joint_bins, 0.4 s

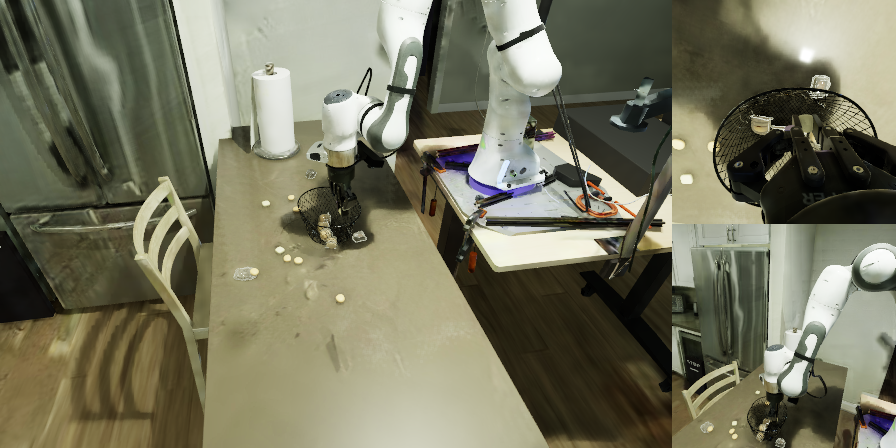R joints -2 27 6 -137 -9 162 -3, 474 47 90, -4 0 -100, -28 96 1, 20. Camera 658 1011 823, -13 -77 -62, -99 17 0

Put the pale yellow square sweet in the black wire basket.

130 141 124 134 125 136 129 1
